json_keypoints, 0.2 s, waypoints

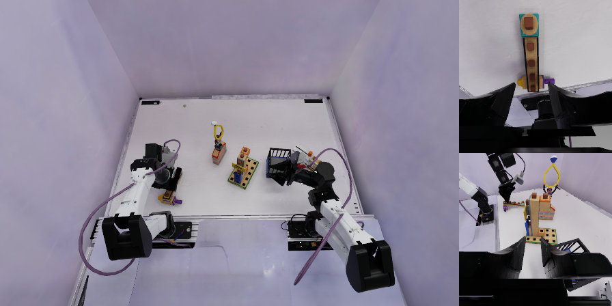R 198 -127 177, 37 93 -1, 93 -37 -2, 35. L 170 318 75, 24 -6 -97, -22 -98 1, 72. Camera -178 27 953, 51 1 -86, 0 -100 -2
{"right": {"points": [153.6, -238.5, 178.1, 172.5, -116.9, 177.8, 223.4, -137.2, 176.9]}, "left": {"points": [142.0, 325.0, 191.8, 160.4, 272.8, 75.8, 180.5, 362.7, 75.0]}}

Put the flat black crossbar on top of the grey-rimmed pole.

{"right": {"points": [154.4, -238.9, 178.0, 172.0, -117.0, 177.6, 223.9, -137.2, 176.6]}, "left": {"points": [149.3, 321.9, 177.0, 171.0, 271.1, 61.1, 191.2, 360.1, 61.8]}}
